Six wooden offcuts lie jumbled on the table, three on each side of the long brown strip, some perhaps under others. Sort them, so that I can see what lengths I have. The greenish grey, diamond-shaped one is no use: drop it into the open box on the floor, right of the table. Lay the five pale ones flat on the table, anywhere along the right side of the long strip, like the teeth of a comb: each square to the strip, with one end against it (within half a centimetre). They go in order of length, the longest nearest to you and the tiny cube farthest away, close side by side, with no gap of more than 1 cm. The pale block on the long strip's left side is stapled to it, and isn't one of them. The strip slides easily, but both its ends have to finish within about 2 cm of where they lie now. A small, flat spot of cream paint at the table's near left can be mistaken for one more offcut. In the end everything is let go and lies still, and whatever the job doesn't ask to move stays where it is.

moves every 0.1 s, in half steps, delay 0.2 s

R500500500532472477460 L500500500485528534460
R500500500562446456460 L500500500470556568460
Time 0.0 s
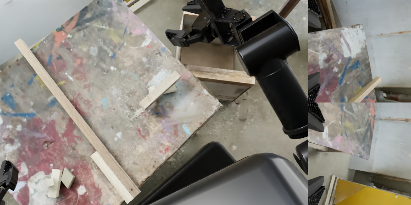C576 R512694364434558547557498582082e593653261 L387697257468560574591499541083e474654161

R501514470536448460460 L508510496461568582460
R502522447500462472473 L512516495461568582468
R503508453492468475490 L511514496459568581485
R501504454493468476500 L509514495459568581494
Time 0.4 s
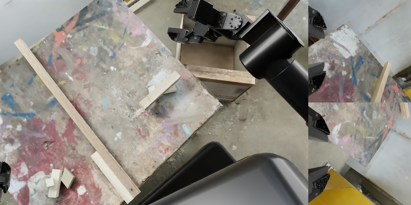C576 R512694362434562542526466590045e604648267 L386695258467558574588548502044e465647148

R501504454493468476500 L529512490466552542500
R503504453495470475500 L549518481466532503500
R501502454496470473500 L554508485468524495500
R500502453495470475500 L551504485468522495500
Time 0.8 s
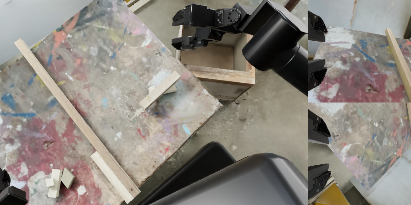C576 R514696353439575524500469595040e610641276 L390698256472565571554571456035e451636139

R501502454496470473500 L550502487468522495500
R503504453496470473500 L550502487467522496500
R499504450498470475500 L550502487467522499500
R501506452499472473500 L550502487468522497500
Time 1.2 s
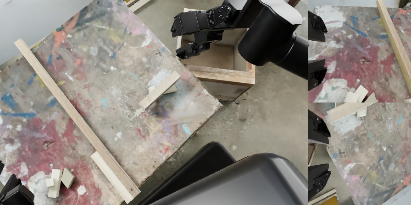C576 R515697344451587509474475593040e612635287 L401699252486582556549555432035e445631139

R502504450500472472500 L550504487467520499500
R502504450500470472500 L550502487466518500500
R501504452500474474500 L549502491469518500500
R502504460501478477500 L541500495474514500500
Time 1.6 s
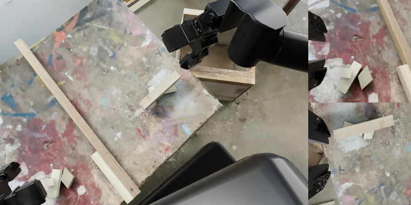C576 R516698334469595500452484586040e609630296 L411701248495594535538534414035e439630144

R500502466500482482500 L534500497480512502500
R498502483500490490500 L520500501492506501500
R500502484501492493500 L516500500492504501500
R503502484500492490500 L517502496489506501500
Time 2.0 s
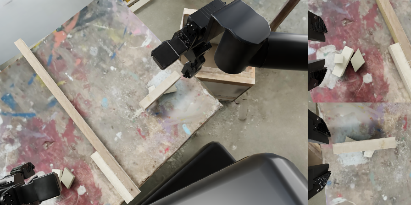C576 R517699327483599497439492579040e605629301 L419701245497598519530519406035e436631150

R501502483500492490500 L518502500490506500500
R499502486502492491500 L514500499492504501500
R501502486501494493500 L514500499492504501500
R500502484501494493500 L517502498492506501500e486496517
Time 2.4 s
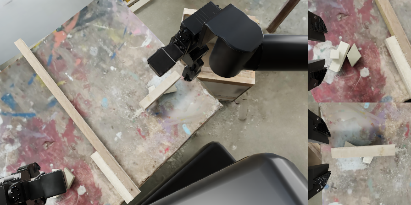C576 R517699324490599497434495575040e602629303 L422702244497599511527512404035e436632152

R501502486501494493500e489490517 L514502499492506501500e483494517
R499502489501496496500e493488515 L507500498494502501500
hold
hold
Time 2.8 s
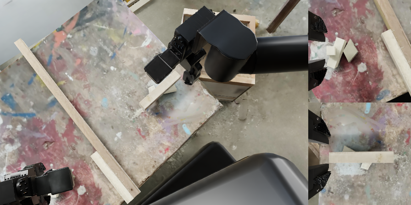C576 R518700322495600497432498573040e600628304 L425702243497600506524506403035e434632155

hold
hold
R474496484
R451496465
R463500469
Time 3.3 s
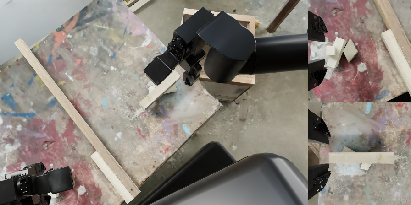C576 R517699321495600498431498573040e599628305 L425702243497600505524506403035e434632155

R466504472
R454506467500500500500e450506511 Le486486501
R457532464e456508506 Le483484502
R479552485
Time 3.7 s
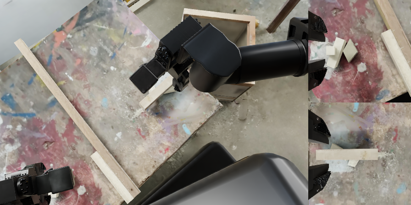C576 R508699315494600498431497573040e591632305 L425702244497600505524506403035e434632155

R496556492
R499546494
R503532497
R503520497
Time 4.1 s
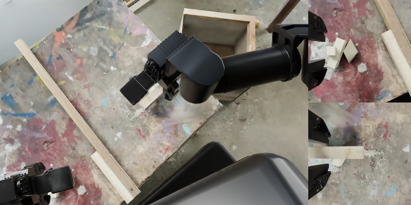C576 R503707312494600499431497572040e586634305 L425702244497600505524506403035e432631156

R503510497 Le487488503
R503504497 Le487488503
R501502498498500499476
R501502498498500499476
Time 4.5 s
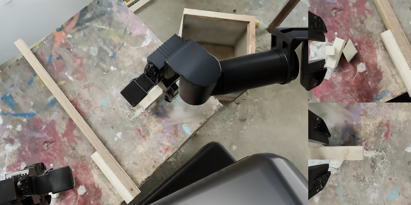C576 R503710312494600499431497572040e585635303 L425702244497600505524506403035e431630156

R501502498498500499481
R501502498500500500490
R501502498500500500490
R501502498500500500490
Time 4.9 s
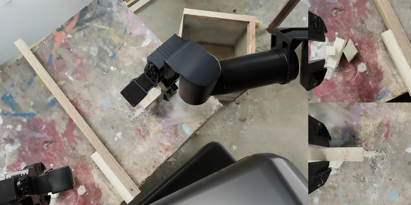C576 R503710312494600498431498572026e585635304 L425702244497600505524506403035e431629156

R504480495
R508456491
R516466474501502498490 L500514500
R526490456503504497490e506492508 L500528503498498499500
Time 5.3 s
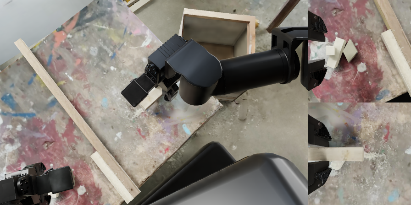C576 R505708311495600498431498572027e586635304 L425702244497600505524506403035e431629156

R536512441501504496490e510498500 L502536501
R535514446501502498490 L502536504
R535518446501504498490 L502532501
R537520445 L503530500
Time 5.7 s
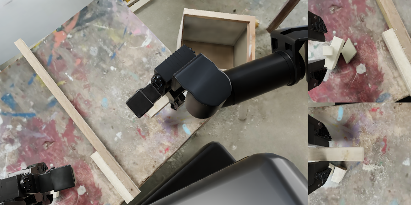C576 R510707303497600499434499575027e587634304 L425707244498600505525505403035e432630157

R537520442498502496490 L503522500
R536520444501504496490 L503518500
R522528464 L503510500e496496502
R508536481 L503504500e494494501
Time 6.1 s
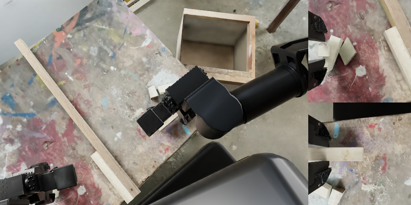C576 R517711293499600501436499577027e590636301 L424712244497600505525505403035e432632158

R501526498 L500500500500500500476
R500514503e511512480 L500500500500500500476
R499506502e510508485 L500500500500500500481
L500500500500500500490
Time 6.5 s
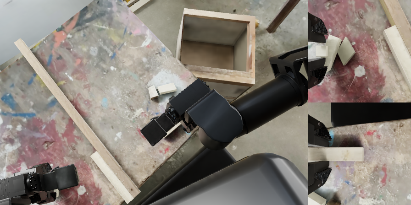C576 R519716290500600501436499577027e590639298 L425713244498600505525505403026e432631158

R502500501500500500514 L500500500500500500490
R502500501500500500508 L500500500500500500490
R502500501500500500506
hold
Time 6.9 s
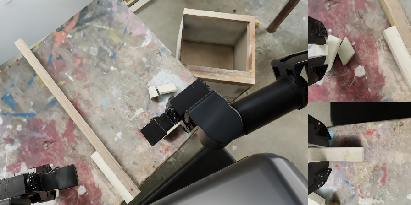C576 R519717290500600500436499577030e591639296 L425713244498600505525505403022e432631158

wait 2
R499476504500502500500 L505476504500498500490
R498454509 L508452509498496499490
R491460536500510503514 L522460536500488500490
R491480558500516503514 L533482558502482501490
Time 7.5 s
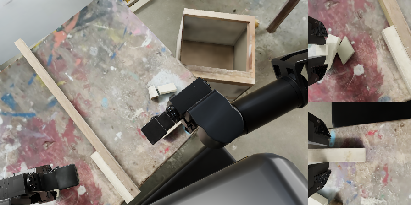C576 R520714290500600500437500578034e591639297 L426710244498600504526504404022e432632159

R493488565502516501511 L547496559501486498490
R495496566503516500505 L544500557501486498490
R494500570502516501500 L544502560500484500490e512522570
R494500567502514501500 L544504557500486500490e508514569
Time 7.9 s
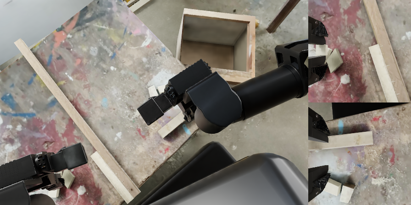C576 R519710300500600500445500583046e591636300 L432706253498600503537504407022e435637168

R497500567500514500500 L541502557500488500490
R497502567500516500500 L543504558498486499490
R494498567503514500500 L542504556501488498490
R494498552502512501500 L541502557501488498490
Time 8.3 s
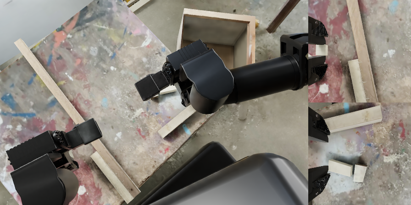C576 R518711313500600499453500588047e591635301 L440707264498600502547503412022e438641181

R494500542502510501500 L542504556498486499490e514496574
R496500536500508500500 L541502554500488500490e509490574
R495500522 L522500533
R495498512 L520500527500496500490
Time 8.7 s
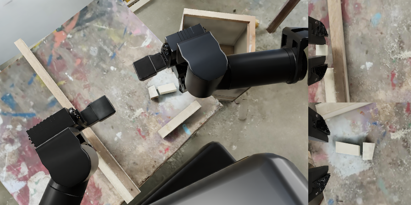C576 R517711322500600500460500592047e589635302 L449708275499600502556502417022e443643194

L520502527500494500490
L521500531500494500490e500486541
L518500522e492480538
L510498519500496500490
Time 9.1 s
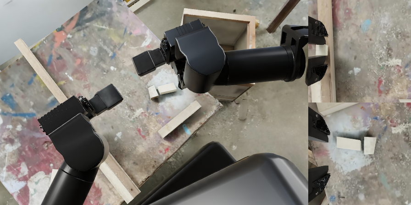C576 R517711324500600500461500592047e589635303 L453709280499600501559502419022e445642202

L510500516
L511500515500496500490
L510498516e495484525
L511500515e492482525
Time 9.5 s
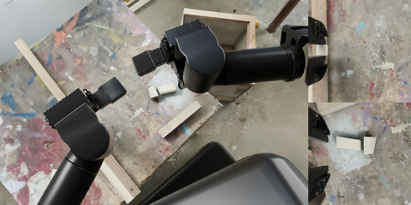C576 R517711325500600500461500592047e589635303 L455709283499600501562501421022e445640207

L505498512502498501490
L505498507
L505500504
hold
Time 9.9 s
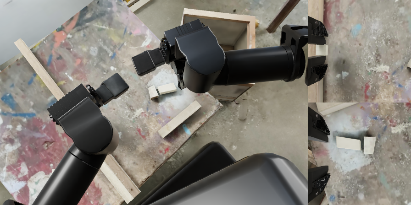C576 R517711325500600500461500592047e588635303 L456709285499600501563502422022e444638210

hold
L500514503499502502490
L499528502496504502490
L501530496
L501524496
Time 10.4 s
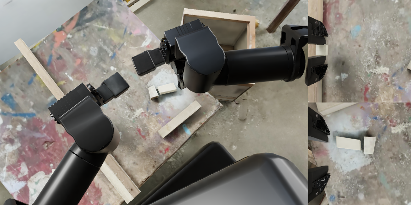C576 R517711325500600500461500592047e588635303 L456711286498600501563502422022e445638211

L501524496
L499526494e498500499
L501520496e496498499
L495510496
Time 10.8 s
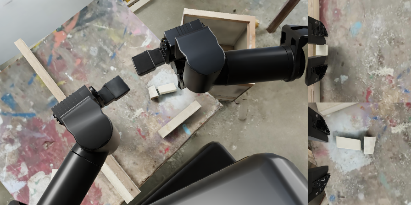C576 R517711325500600500461500592047e588635303 L456716285498600500562501421022e447640210

L496504499
L498504499
hold
hold
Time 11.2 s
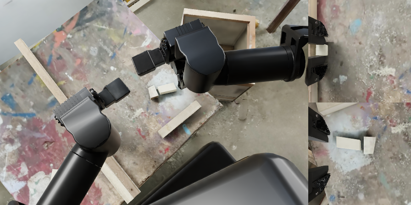C576 R517711325500600500461500592047e588635303 L455718285498600500562501421022e446639210

L501502498500500500514
L501502498500500500509
L500502500500500500507
hold
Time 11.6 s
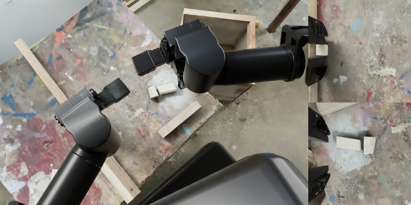C576 R517711325500600500461500592047e588635303 L455718285498600500562501421026e446639210

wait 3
L500474500
L501448498500504500500
L486448489502516501500
L475462474502526501500
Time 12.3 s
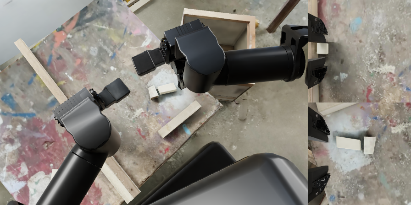C576 R517711325500600500461500592047e588635303 L456715284499600499562500421029e445639209

R483500489 L467482458500532500506e435470449
R467500478 L470490455500536500506e438466444
R456500469 L464496447500536500505
R456502469 L463500444500534500500
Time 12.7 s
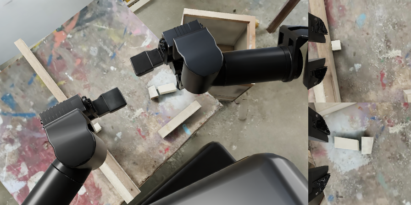C576 R514710323499600500462500592047e586636303 L452709279499600500545501411032e435634202

R453502469 L461502440500532500500
R453502469 L464502440500532500500
R455502470 L464502440498532499500
R456502469 L463502441498532499500
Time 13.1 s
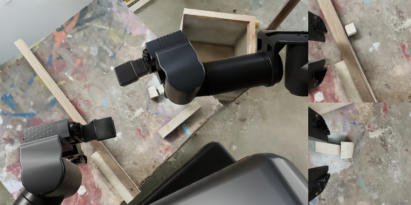C576 R505711317499600500462500592047e577638302 L445709268499600501521501402035e426628189

R476502482 L460502441500532500500
R494500495 L460500441500532500500
R503500503 L461500440500532500500
L462500443499532502500
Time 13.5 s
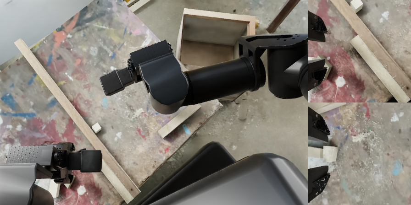C576 R498711312499600500461500592047e569639302 L439710256500600501497501400035e420621176

L475500464499518502500
L477500471499516502500
L477500468500520500500
L469502462499518502500
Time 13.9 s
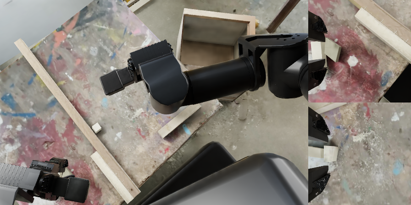C576 R498711312499600500461500592047e569639302 L433710246501600501479501402035e417614168

L479500478499510502500
L486500483500508500500
L487500484500510500500
L482500480499510502500
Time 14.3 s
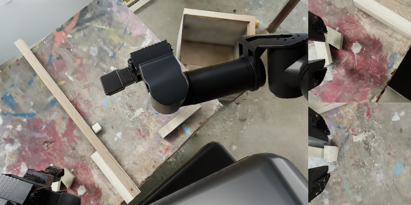C576 R498711312500600500461500592047e569639302 L430710241501600500468501405035e417611164

L486500486499508502500
L487500487499508502500
L487500487502508501500
L487500487502508501500
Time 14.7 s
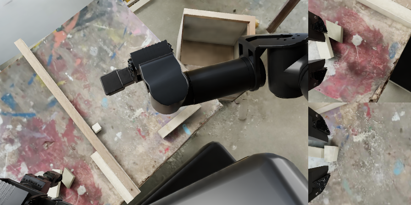C576 R498711312500600500461500592047e569639302 L428710238501600500462500407035e416609162

L487500487
L494500495500550500500
L494500498500596500500
L492498504502612501500
